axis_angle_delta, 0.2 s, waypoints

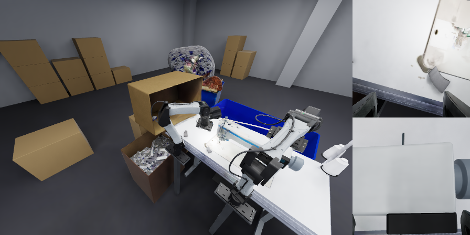R 277 -271 313, 49 0 -87, 1 -100 0, 98. L 206 144 186, 36 11 -92, 29 -96 -1, 63. Camera -417 -184 792, 56 57 -60, 71 -70 0

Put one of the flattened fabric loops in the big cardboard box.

left position: -2.1 -3.5 -5.0; rotation: 0.01 -0.22 0.98 16.0; gripper: 6.2
